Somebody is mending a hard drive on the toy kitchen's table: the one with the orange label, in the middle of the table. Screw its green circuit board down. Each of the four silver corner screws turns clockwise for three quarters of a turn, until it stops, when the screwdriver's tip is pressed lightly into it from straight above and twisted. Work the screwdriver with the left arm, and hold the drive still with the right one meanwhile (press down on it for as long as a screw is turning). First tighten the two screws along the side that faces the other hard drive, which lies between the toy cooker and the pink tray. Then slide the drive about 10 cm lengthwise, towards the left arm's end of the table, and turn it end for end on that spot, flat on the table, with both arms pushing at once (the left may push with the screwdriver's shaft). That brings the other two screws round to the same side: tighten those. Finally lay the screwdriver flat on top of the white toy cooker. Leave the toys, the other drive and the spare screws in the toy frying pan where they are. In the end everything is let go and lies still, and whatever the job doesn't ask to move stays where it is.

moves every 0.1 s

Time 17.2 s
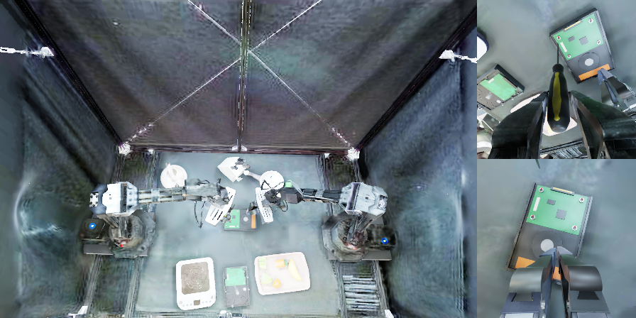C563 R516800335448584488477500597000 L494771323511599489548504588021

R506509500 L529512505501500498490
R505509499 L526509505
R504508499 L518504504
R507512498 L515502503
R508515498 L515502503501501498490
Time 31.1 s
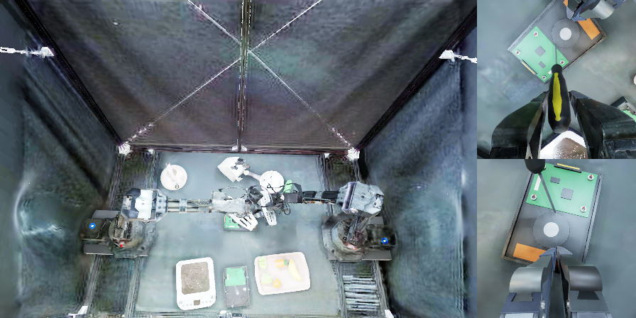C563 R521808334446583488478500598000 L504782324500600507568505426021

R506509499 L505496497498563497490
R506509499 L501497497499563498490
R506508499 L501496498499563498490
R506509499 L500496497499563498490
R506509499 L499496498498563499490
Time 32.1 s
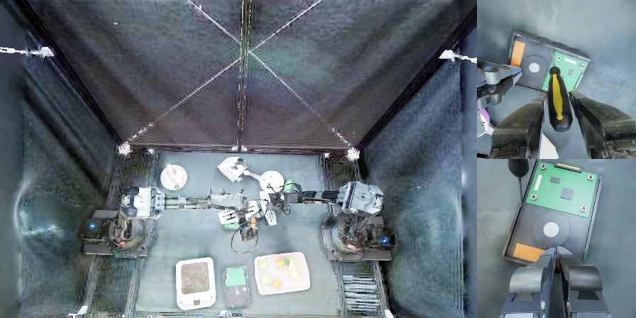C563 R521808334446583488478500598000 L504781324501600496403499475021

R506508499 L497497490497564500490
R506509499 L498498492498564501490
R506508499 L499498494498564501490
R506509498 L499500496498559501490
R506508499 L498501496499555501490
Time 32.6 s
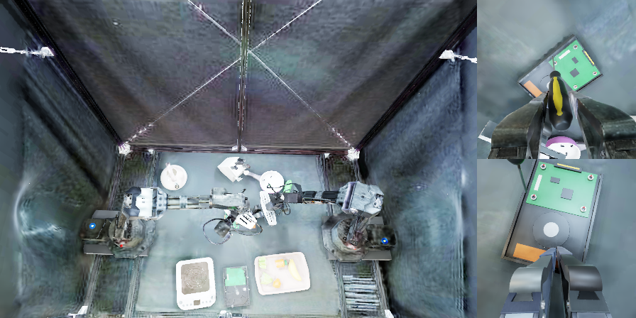C563 R521808334446583488478500598000 L503780323494600495421498562021

R506509498 L500498498499541500490
R506509499 L502495498499529499490
R506509499 L501494498499520500490
R506509499 L501493498500516500490
R506509499 L500494499500512500490
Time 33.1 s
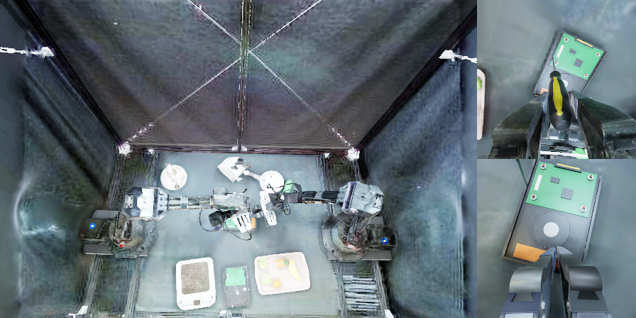C563 R521808334446583488478500598000 L503778323491600497460499592021

R506509499 L500493499499509500490
R507509499 L500491504499505500490
R506508498 L500489508
R506508498 L500493508
R506509499 L500496507
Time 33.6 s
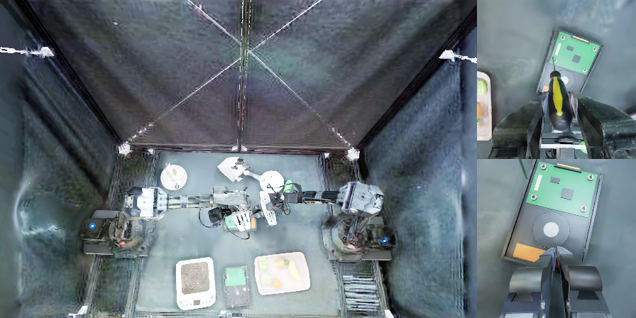C563 R521808334446583488478500598000 L503775324491600497466499594021

R506509499 L501499505
R506509499 L500500503
R506508498 L500500503
R506508499 L499500503
R506509499 L500500502
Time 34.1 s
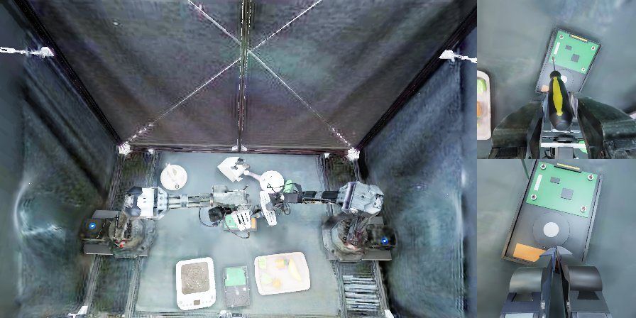C563 R521808334446583488478500598000 L504775325491600497466499594021

R506509499
R506509499
R506508498
R506509499
R506509499
R506509499
R506508500
R506508499
R506509499
R506509499
R506509499
R506508499
R506508499
R505508499
R506509499
R506509499
R506509499
R506508499
R506509499
R506509498
R506508499
R506509498
R506508498
R506508499
R506508499
R506508499
R506509499
R506509499 L501500500502476500490
R506509499 L500500501503452501490
R506509499 L500499500504440502490
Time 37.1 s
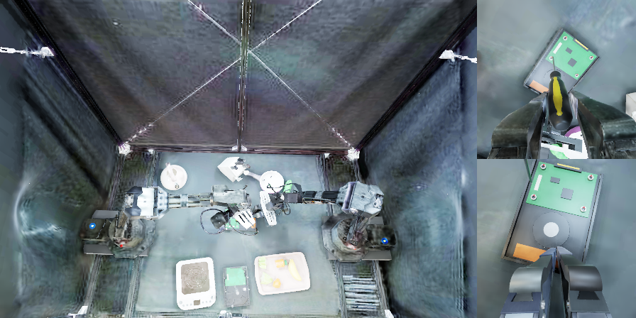C563 R521808334446583488478500598000 L503775326492600497441498581021

R506509499 L500499499504438502490
R506509499 L500499498504437502490
R506509499 L502499497504438502490
R506508498 L503498496504438502490
R506508499 L504499496504438502490
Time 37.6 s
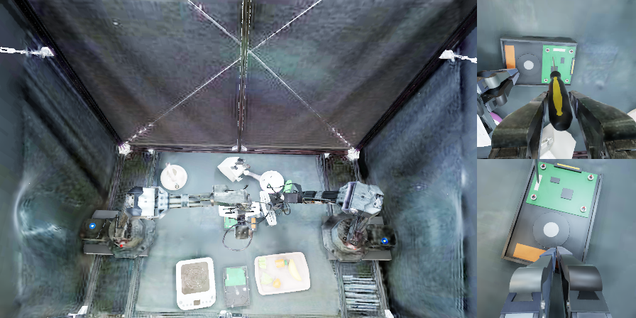C563 R521808334446583488478500598000 L502775326491600497403491480021

R506509499 L504499496504438502490
R506509499 L504499495504438501490
R506509499 L505498495504438501490
R506509499 L505498496505438501490
R505508499 L506498496505438501490
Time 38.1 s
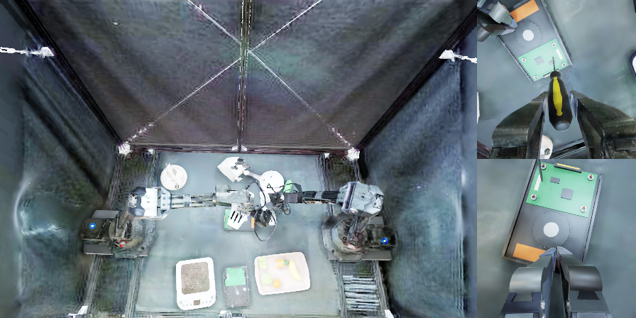C563 R521808334446583488478500598000 L502775325491600497468494406021

R506509499 L505498496505438501490
R506508499 L505499497503462500490
R506509498 L505498498501485499490
R506509499 L505498499
R506509499 L505498500
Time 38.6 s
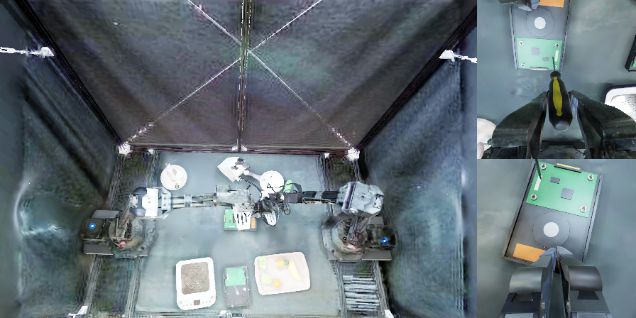C563 R521808334446583488478500598000 L502775324491599496510497401021

R506508499 L505498500
R506509499 L505499500
R506509499 L504498500
R506509498 L503498500
R506509499
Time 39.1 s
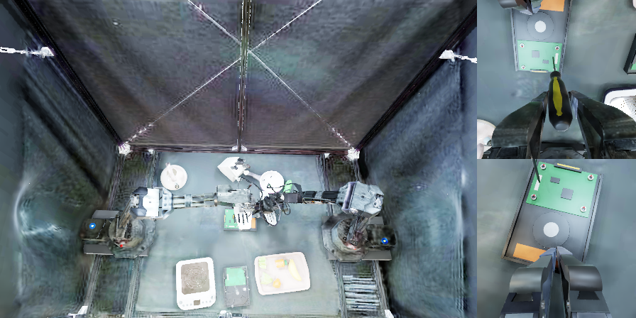C563 R521808334446583488478500598000 L504775324492600496511497401021

R506509499
R506509499
R506509498
R506509499
R506509499 L500500499502477501490
R506508498 L500500499503453502490
R506508498 L499501500504440502490
R506509499 L499500501504438502490
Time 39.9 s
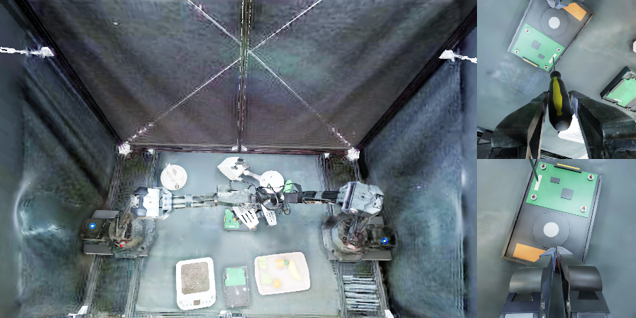C563 R521808334446583488478500598000 L505775323492600497564503423021

R506509499 L499500502504437502490
R506509499 L498501503504437503490
R506509499 L496501504504437503490
R506509499 L495500504504437503490
R506508498 L495498504504436503490
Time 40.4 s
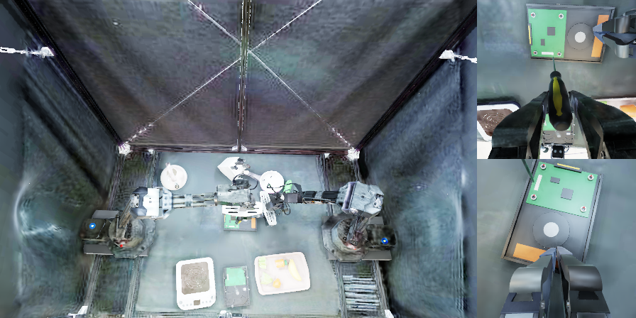C563 R521808334446583488478500598000 L506776324492600497599509515021

R506508498 L495496504504436502490
R506509499 L495496504504437502490
R506509499 L494497504504437502490
R506509498 L495498506504459499490
R506509499 L496500509505481496490
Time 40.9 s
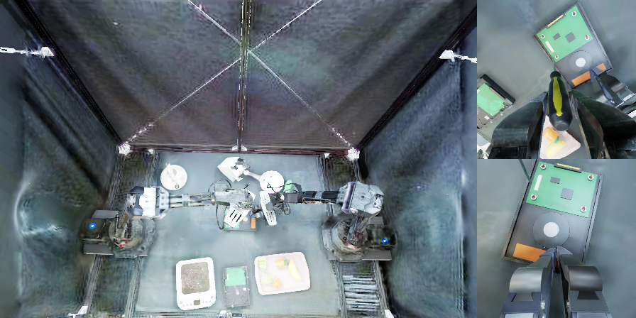C563 R521808334446583488478500598000 L506776325494600498553505585021

R506508499 L497500509506493494490
R506509499 L497501507506495494490
R506508499 L496502503504497496490
R506508499 L495504498
R505508499 L494503496
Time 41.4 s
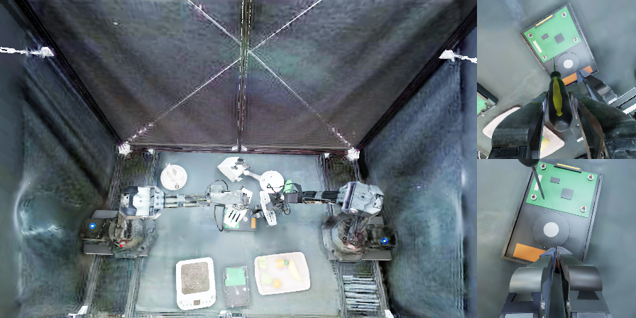C563 R521808334446583488478500598000 L506777327501600504547496588021

R506508499 L494502494
R506509499 L495501497
R506509499 L495499497
R506509499 L495499499
R506509499 L494499499
R506508499 L495500499
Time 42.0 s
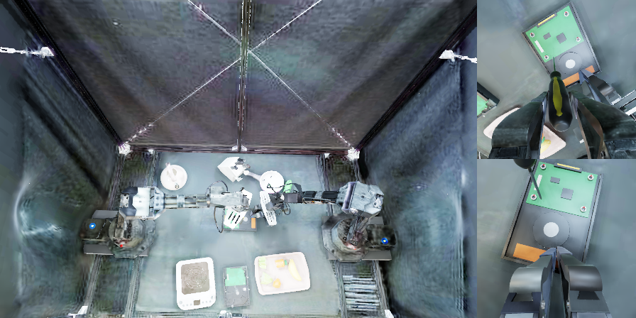C563 R521808334446583488478500598000 L506778327501600504548496588021

R506509499 L495499499
R506509499 L496499498
R506509499 L498499499
R506509499
R506509499
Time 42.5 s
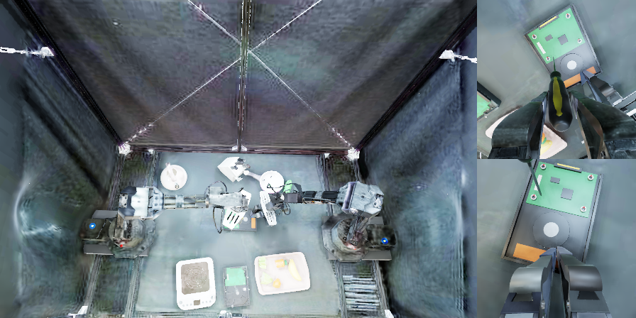C563 R521808334446583488478500598000 L505778326501600504548496588021

R506509499
R506509498
R506509499
R506508499
R506509498
R506508499
R507509499
R506509498
R506509499
R506508499
R506509499
R506509499 L500500497
R506509498 L501500494
R506509499 L501500491
R506509499 L501500493
R506509498 L501501496
R506509498 L500503498
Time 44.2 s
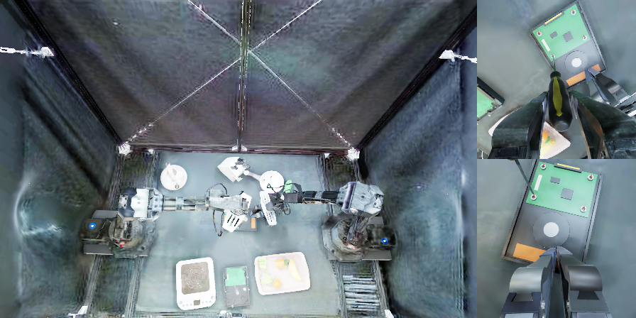C563 R521808334446583488478500598000 L505778324500600504548496588021

R506509499 L501503499
R506508498 L501504500
R506509498 L501503500
R506508499 L501503500
R506509498 L501504500
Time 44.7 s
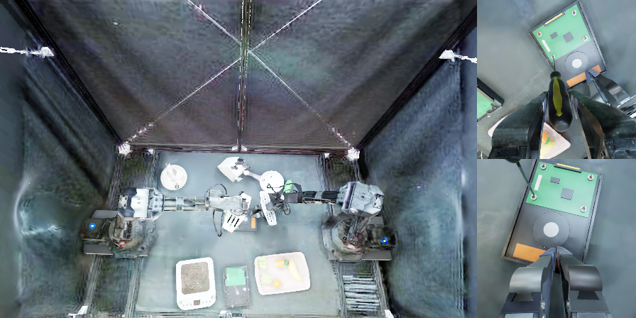C563 R521808334446583488478500598000 L505779324500600504548496588021

R506509498 L501503500
R506509499 L500503499
R506509498 L500502500
R506509498
R506509499
R506509498
R506508498
R506509499
R506509498
R506509499
R506509499
R506509498
R506509499 L500503500
R507509499 L501504500
R506509498 L500504500
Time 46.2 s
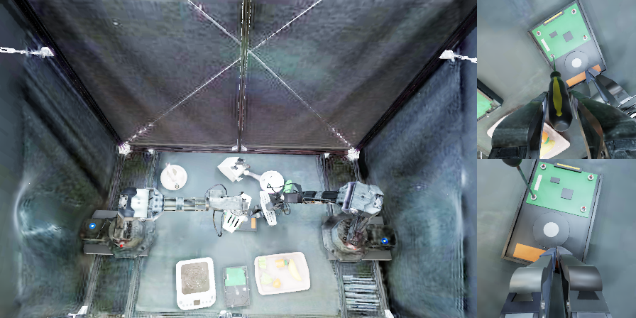C563 R521808334446583488478500598000 L505779324501600504548496588021

R506509498 L499504500
R506509499 L499504500
R506509499 L500504499
R506508499 L499504500
R505508500 L499506500
R506509499 L499506500
R506509499 L498508500
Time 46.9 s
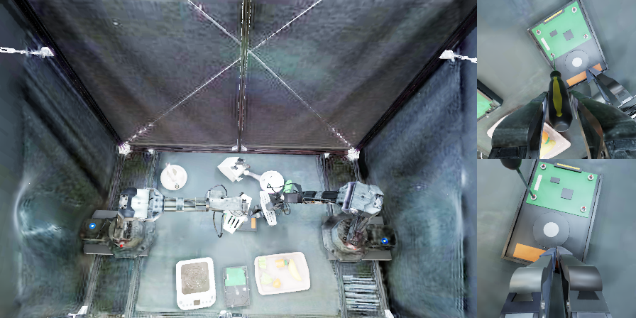C563 R521808334446583488478500598000 L506780323502600504548496588021

R506509499 L498506500
R506509498 L498505501
R506509499 L497506501
R506508498 L497506501
R506508498 L498505501
R506509499 L497506502
R507509499 L498505501
R506509499 L498505501
R506508499 L498505501
R506508499 L498505502
R506509499 L498505501
R506509499 L498505502
R506508499 L498505501
R506509499 L498505502
R506509499 L498505502
R506508499 L498504501
R506509499 L498505501
R506509499 L498504501
R506508499 L498504501
R506509498 L498504502
R506508499 L498504501
R506509498 L499504502
R506508499 L498504502
R506508499 L498504502500506503490
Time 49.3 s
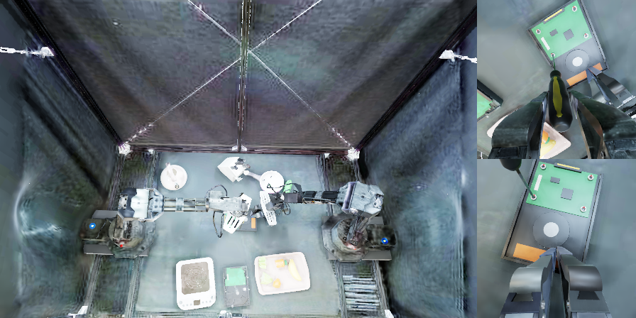C563 R521808334446583488478500598000 L506780323502600504549495587021

R506509498 L497505502501512504490
R506509499 L497504502502516505490
R506509499 L497504503503516505490
R506509498 L498504503503534504490
R506509498 L499504503502552502490
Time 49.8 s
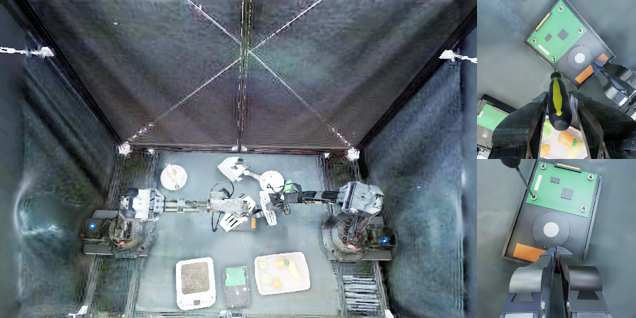C563 R521808334446583488478500598000 L505780323500600506578496563021

R506509498 L500504503501562502490
R506509498 L501504503501563501490
R506509499 L501504503501562500490
R506509499 L501504503500562500490
R506509498 L502504504500562500490
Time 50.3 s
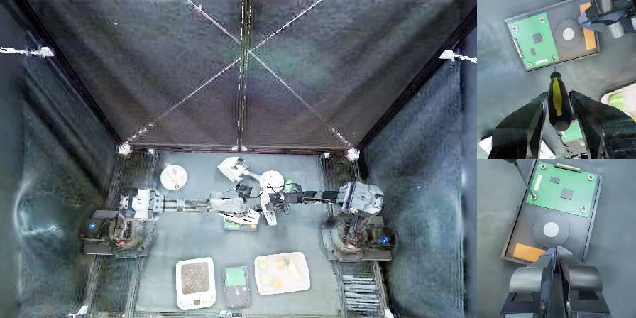C563 R521808334446583488478500598000 L505780321503600504594498465021

R506508498 L502504504500562499490
R507509499 L502504503500562499490
R506509498 L502504502499563499490
R506509499 L502504500499563500490
R506509498 L502504500499562500490
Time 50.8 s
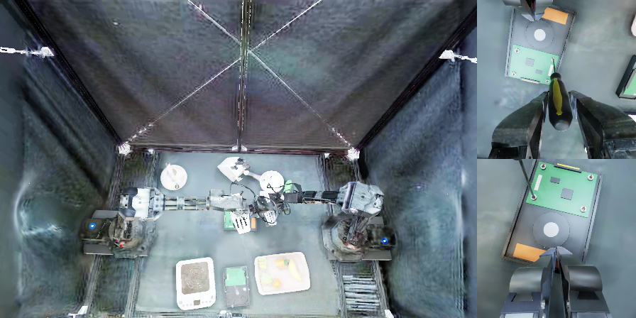C563 R521808334446583488478500598000 L504780322504600498518498402021

R506509499 L502503499499563500490
R506509499 L502502499499563500490
R506508499 L501503498499563500490
R506509499 L501503498498563500490
R506509498 L501502498498563501490
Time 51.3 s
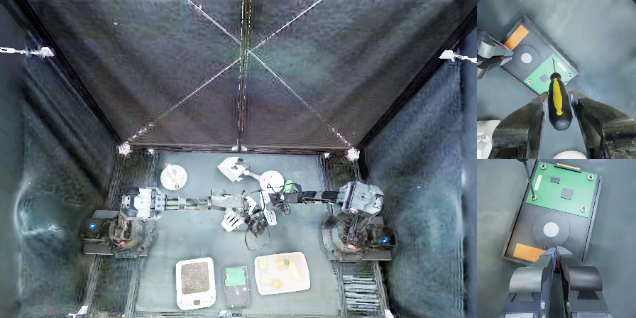C563 R521808334446583488478500598000 L503780322499600496425497434021

R506508499 L501503498498563501490
R506508499 L501503498499563501490
R506508499 L500503498499563501490
R506509499 L500503498499564501490
R506509499 L500503499499564501490
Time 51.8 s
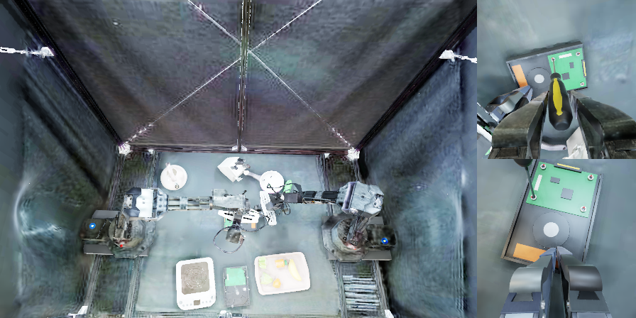C563 R521808334446583488478500598000 L503780324495600497405496530021

R506508499 L499504498500563502490
R506509499 L499504499500563502490
R506509498 L499502498500548502490
R506508499 L500499499500532502490
R506508499 L500497499500521502490
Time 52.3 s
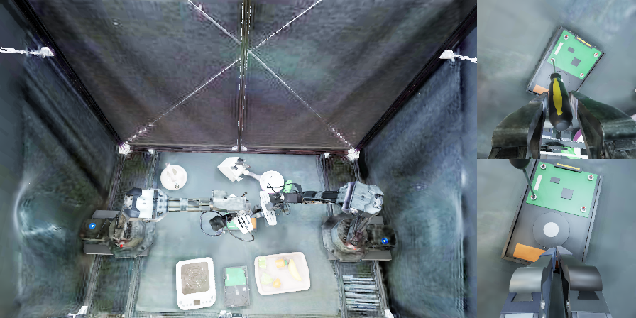C563 R521808334446583488478500598000 L504780324493600502450495586021

R506508499 L500496499500516501490
R506508499 L500493499500511501490
R506509499 L501491501500508500490
R506509499 L501487506500505500490
R506509499 L502483511
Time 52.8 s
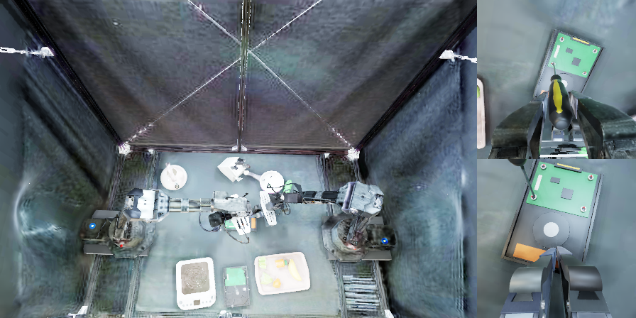C563 R521808334446583488478500598000 L503780323490600503466494594021

R506508499 L502484510
R506509498 L503489508
R505508499 L504491504
R506509499 L504490502499500497490
R506509499 L504490502499500497490
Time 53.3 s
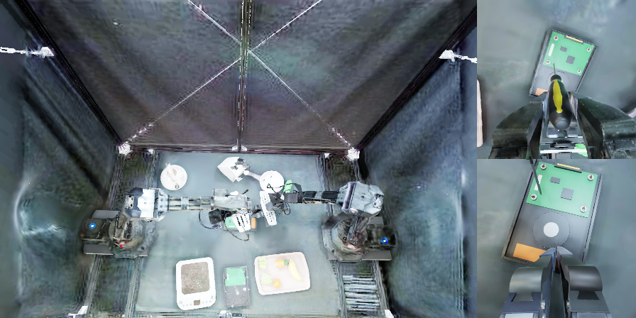C563 R521808334446583488478500598000 L503778326490599503466493594021

R506509499 L503492502
R506508499 L502494501
R506509498 L501495501
R506508499 L501495499
R506509499 L501496500
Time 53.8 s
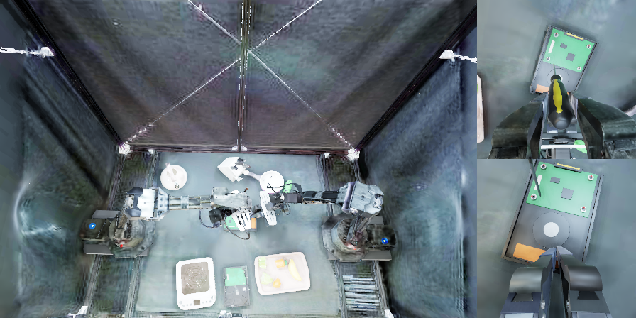C563 R521808334446583488478500598000 L504777326491600502466495594021

R506508499 L500498500
R506508499
R506509499
R506509499
R506509499
R506509499
R506509499 L499500500502476500490
R506508499 L499500500503453499490
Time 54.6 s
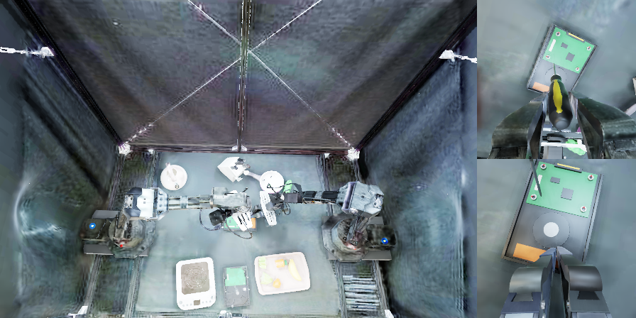C563 R521808334446583488478500598000 L504776326492600502457494590021

R506508499 L500500500504440499490
R506508499 L500500498504438499490
R506509499 L500501497504437499490
R506509498 L500502496503437499490
R506509499 L501503496503438499490
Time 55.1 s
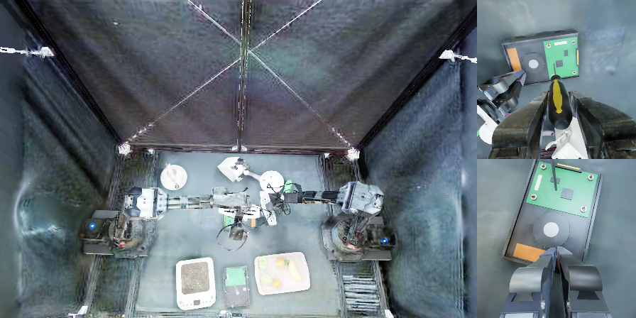C563 R521808334446583488478500598000 L503775327493600502400493500021

R506508499 L502504495503438499490
R506508498 L502506495503438500490
R506509498 L502506494503438500490
R506509498 L502506494503438500490
R506509499 L502506495503438500490
